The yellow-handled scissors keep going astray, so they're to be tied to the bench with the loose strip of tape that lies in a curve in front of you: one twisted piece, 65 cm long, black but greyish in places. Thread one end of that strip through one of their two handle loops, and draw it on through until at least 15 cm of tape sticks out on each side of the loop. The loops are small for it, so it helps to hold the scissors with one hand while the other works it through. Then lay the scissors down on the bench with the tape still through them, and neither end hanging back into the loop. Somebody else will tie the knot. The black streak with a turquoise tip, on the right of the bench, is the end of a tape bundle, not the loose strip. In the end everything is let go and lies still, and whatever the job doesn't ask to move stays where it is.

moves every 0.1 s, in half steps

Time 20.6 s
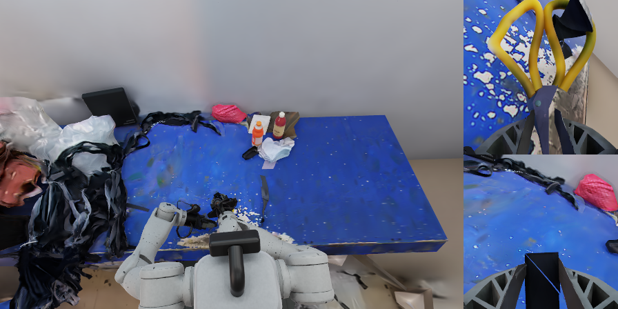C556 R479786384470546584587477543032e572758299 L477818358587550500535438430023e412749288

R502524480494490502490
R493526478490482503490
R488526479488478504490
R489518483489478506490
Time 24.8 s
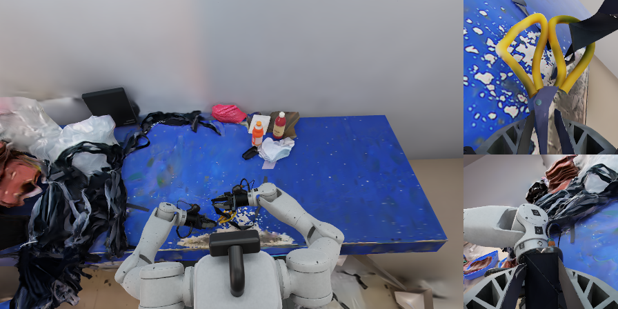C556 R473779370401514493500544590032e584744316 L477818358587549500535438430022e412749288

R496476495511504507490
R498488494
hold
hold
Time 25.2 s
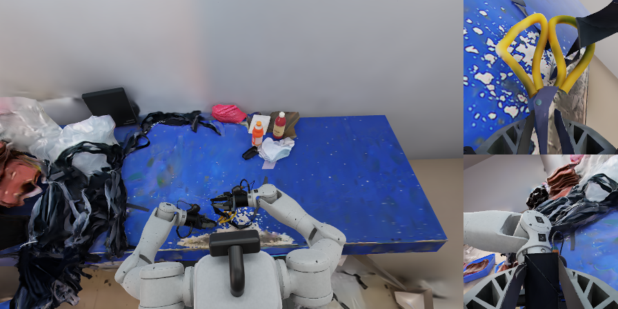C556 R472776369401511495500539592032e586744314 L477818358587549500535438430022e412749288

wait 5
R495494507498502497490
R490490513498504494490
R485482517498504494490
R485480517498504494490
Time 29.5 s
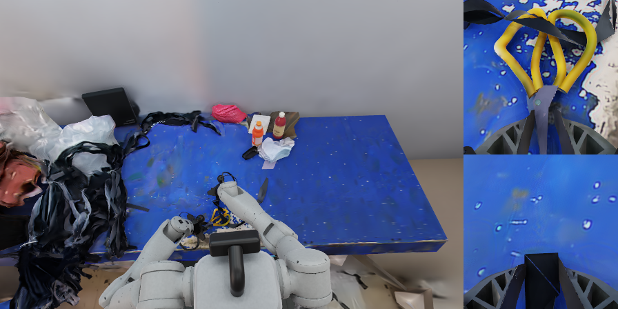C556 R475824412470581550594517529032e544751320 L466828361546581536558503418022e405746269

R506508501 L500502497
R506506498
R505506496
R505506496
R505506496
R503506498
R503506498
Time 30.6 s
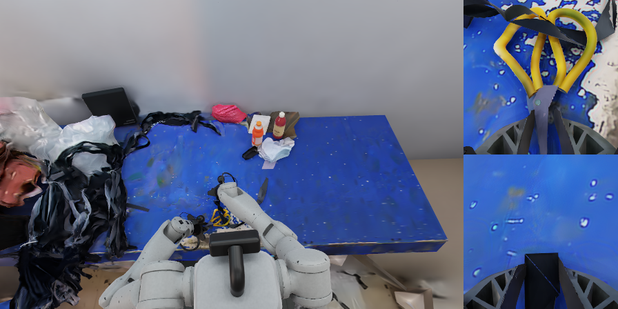C556 R475825412471581550595516528032e543751319 L466828361546581536558504418022e405746269

hold
hold
R500500500500500500523 L500500500500500500525
R500500500500500500523 L500500500500500500525
R498498501500500500519 L500500500499500498519
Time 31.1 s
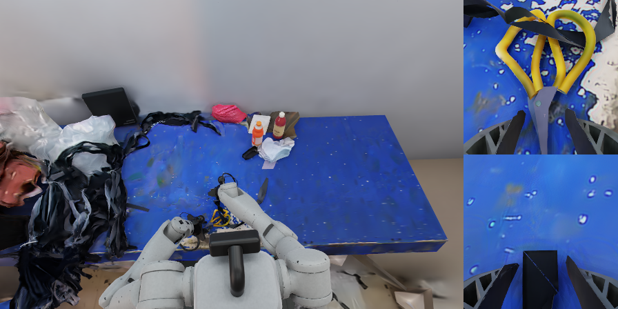C556 R476826412472582550595516528052e543751319 L466828360546581536558504418043e405746269

R495494504
R497494505
R495494504
R497496502
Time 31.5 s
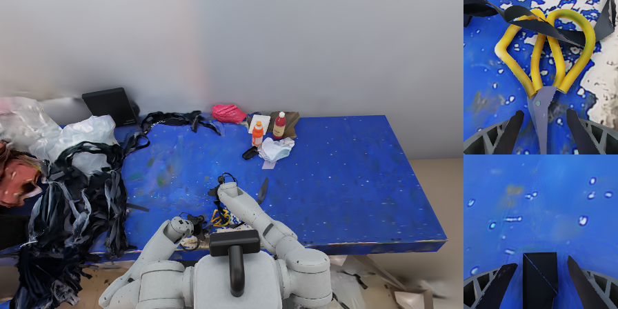C556 R476826412472582550595516528053e543751319 L466828360546581536558503418045e405746269

R503464495 L495484497
R510434487 L489466493
R526424475498498504500 L482458486
R538428465498496504500 L478458482
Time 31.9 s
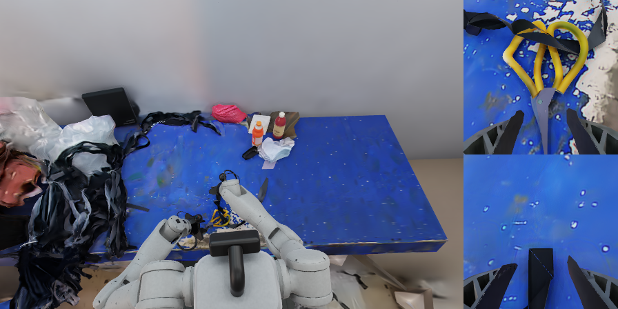C556 R480813408471582549594516529053e550754315 L464821359547581536558503418045e401742266

R561430457498496504500 L470456475
R569430448497494505500 L468454472
R579432448497494502500e581508461 L462452469
R578430446497494502500e599488478 L460450465
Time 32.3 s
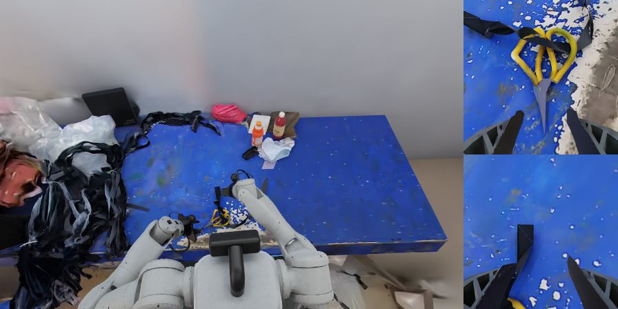C556 R494799397467583545593520532053e565756307 L457810354547580536558503419045e395734261

R579430448498494501500 L459452464e470446462
R579430448498494501500 L460452463e473442463
R545458470e568472492 L477474475
R516486495e526488500 L492498486
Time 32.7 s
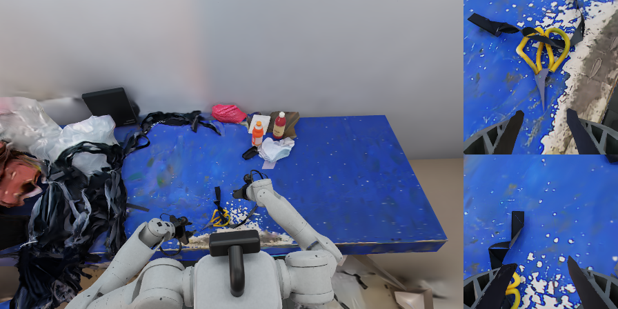C556 R506788390465583543591521535053e582752305 L451803349546581536558503418045e390725256

L501502494
hold
hold
hold
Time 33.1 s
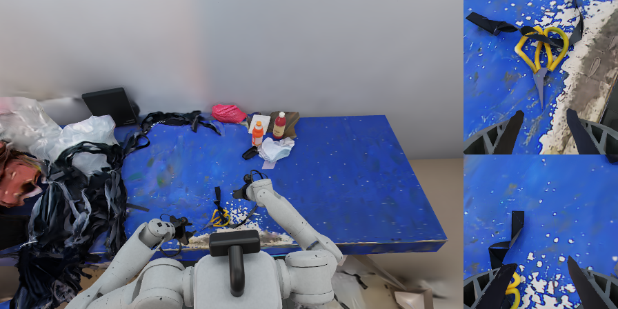C556 R506788390465583543591521535053e582751305 L451803349546581536558503418045e390725256

hold
hold
hold
hold
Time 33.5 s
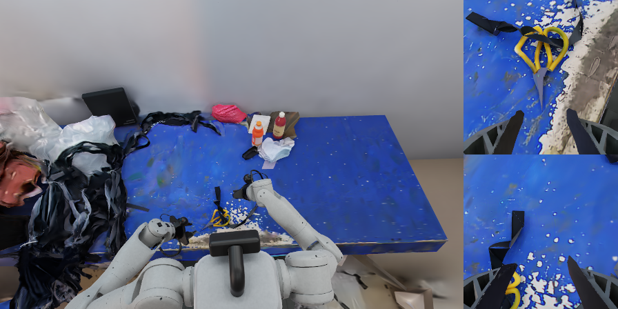C556 R506788390465583543591521535053e582751305 L451803349546581536558503418045e390725256

hold
hold
hold
hold
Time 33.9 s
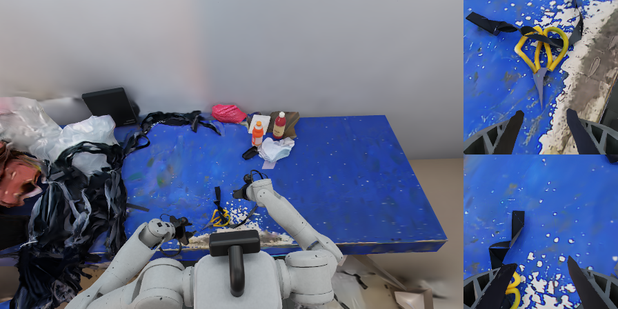C556 R506788390465583543591521535053e582751305 L451803349546581536558503418045e390725256

done
